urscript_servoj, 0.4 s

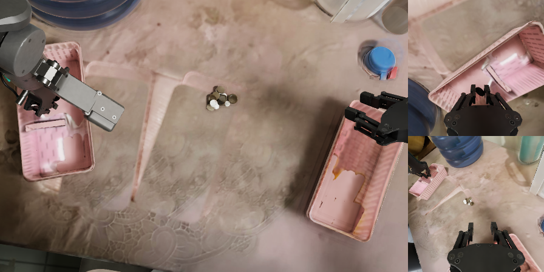R joints -18 65 16 -115 53 44 46, 369 -226 184, 38 73 -57, 75 -60 -27, 34. L joints -113 59 136 -117 -18 30 -57, 326 248 68, 1 0 -100, -94 34 -1, 17. Camera 145 25 847, 20 -4 -98, 16 -98 8
servoj([-0.3183, 1.1366, 0.2846, -2.0020, 0.9335, 0.7596, 0.8094]) # right
rq_move(134) # right
servoj([-1.9808, 1.0224, 2.3665, -2.0446, -0.3116, 0.5163, -0.9974]) # left
rq_move(197) # left

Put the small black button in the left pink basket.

rq_move(139) # right
servoj([-1.7657, 1.0231, 2.2634, -1.9894, -0.2253, 0.5269, -0.9619]) # left
rq_move(203) # left
